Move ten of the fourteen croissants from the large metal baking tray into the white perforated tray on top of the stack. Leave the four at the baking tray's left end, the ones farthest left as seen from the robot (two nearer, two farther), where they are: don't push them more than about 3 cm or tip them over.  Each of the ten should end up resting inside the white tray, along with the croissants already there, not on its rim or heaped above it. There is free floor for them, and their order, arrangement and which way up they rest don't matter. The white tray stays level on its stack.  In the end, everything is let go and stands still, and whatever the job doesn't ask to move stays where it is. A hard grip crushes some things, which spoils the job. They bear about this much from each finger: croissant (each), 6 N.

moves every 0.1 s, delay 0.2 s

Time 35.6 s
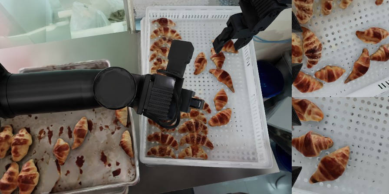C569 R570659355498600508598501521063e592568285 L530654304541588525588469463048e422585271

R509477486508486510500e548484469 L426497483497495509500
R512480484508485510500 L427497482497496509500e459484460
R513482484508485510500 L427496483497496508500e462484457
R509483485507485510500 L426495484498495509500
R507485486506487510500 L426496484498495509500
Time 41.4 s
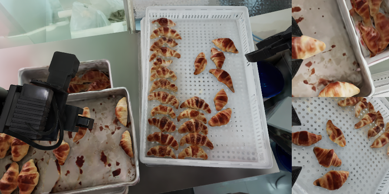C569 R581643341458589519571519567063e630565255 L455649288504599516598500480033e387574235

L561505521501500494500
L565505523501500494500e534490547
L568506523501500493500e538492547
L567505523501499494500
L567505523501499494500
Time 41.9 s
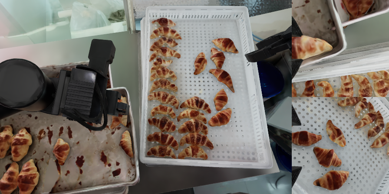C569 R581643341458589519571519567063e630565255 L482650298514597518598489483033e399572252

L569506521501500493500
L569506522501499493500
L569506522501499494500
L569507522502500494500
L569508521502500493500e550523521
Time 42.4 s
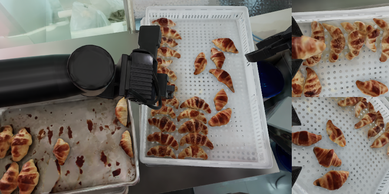C569 R581643341458589519571519567063e630565255 L515652311524595521597478487033e420573270

L563513520502499493500e547527516
L558518516500499494500
L547526512500499495500
L538530510501500496500
L523536504
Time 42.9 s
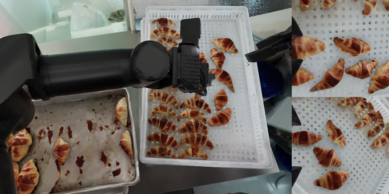C569 R581643341458589519571519567063e630565255 L545658322534591525594468487033e442582279

L515537502500500499500e515530498
L508529500e508527497
L505523495
L504511497499500499514
L503505499500500499514
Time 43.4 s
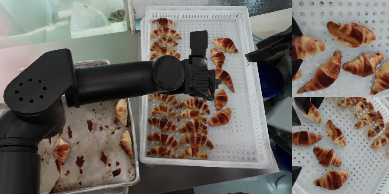C569 R581643341458589519571519567063e630565255 L553672325536589527593466487033e452593279

L502501500500500499511
L501501499500500500505
hold
hold
hold
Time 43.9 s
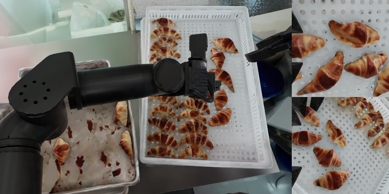C569 R581643341458589519571519567063e630565255 L554674325537589527593465487046e452594279

hold
L498491497
L495482495
L483466492
L471456488500499500500
L458459484500497501507
L450466481500496502507e449489488
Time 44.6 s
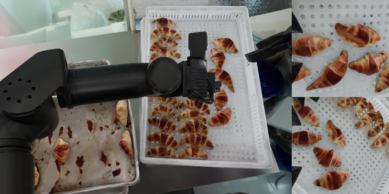C569 R581643341458589519571519567063e630565255 L550666321536590525593466488046e446592278

L441477476499496504506
L436482474498495504500
L433489472498494505500
L433493472498493505500
L433496471498494505500
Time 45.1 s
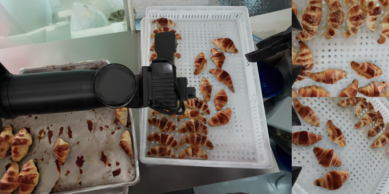C569 R581643341458589519571519567063e630565255 L523654309529592526596472495053e422586271

L432497471497494505500
L432498471497493506500
L432498471497493506500
L433497470497494505500e460487444
L432497471498493505500e464488437
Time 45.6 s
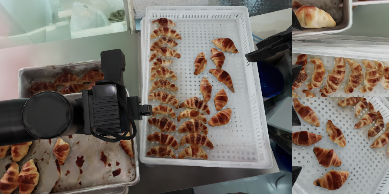C569 R581643341458589519571519567063e630565255 L490653294517596523598481506053e398583252

L432496472498493506500
L433496471497493506500
L436498472497493505500
L439500473498493504500
L449504477498494503500
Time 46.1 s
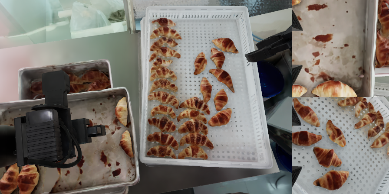C569 R581643341458589519571519567063e630565255 L457652279504598519599493515053e383581223

L458506482498494503500
L472507489498496503500
L482508493499497502500
L492505496
L497502498
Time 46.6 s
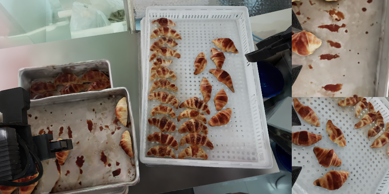C569 R581643341458589519571519567063e630565255 L437655270497599516597499523053e380584201

hold
hold
L499506501500499500500
L499511503500498500500
L499517503
L499521503499498500500
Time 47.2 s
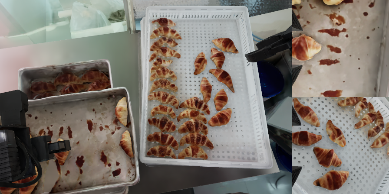C569 R581643341458589519571519567063e630565255 L435656269496599516597500524053e380585199

L499519502499499500495
L500516501499500500495
L500512501499500500495
L500509501499500500495
L500504501500500500495
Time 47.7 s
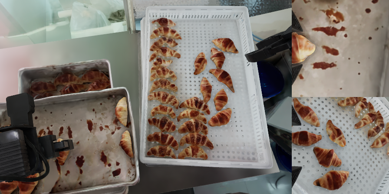C569 R581643341458589519571519567063e630565255 L434665271496599515596500526050e380585202

L500501500500500500495
L500500500500500500495
L500500500500500500495
L500500500500500500495
L500500500500500500495
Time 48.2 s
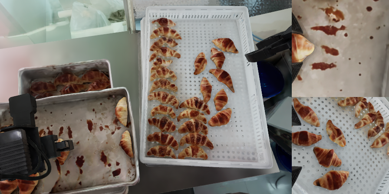C569 R581643341458589519571519567063e630565255 L434667271496599515596500526044e380585203

L500500500500500500495
L500500500500500500495
L500500500500500500495
L500492500500500500508
L500484500
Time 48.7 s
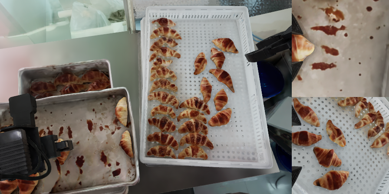C569 R581643341458589519571519567063e630565255 L434667271496599515596500526041e380585203

L503470502
L507460503
L514462505
L519468507
L513482504
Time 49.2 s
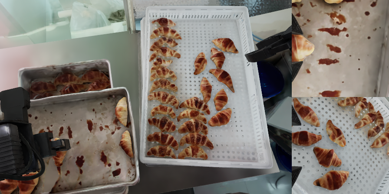C569 R581643341458589519571519567063e630565255 L436655270496599513596500527041e380584203

L505493503
hold
hold
L510499501501502499500
L520500502502504499500
L540502503503509499500
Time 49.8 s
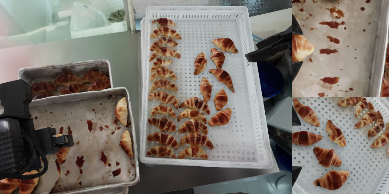C569 R581643341458589519571519567063e630565255 L441649272497599514596500526041e380583208

L555503503504512498500
L567504503504515497500
L571505503504517497500
L574505502504518496500
L574505501503517496500e538485572
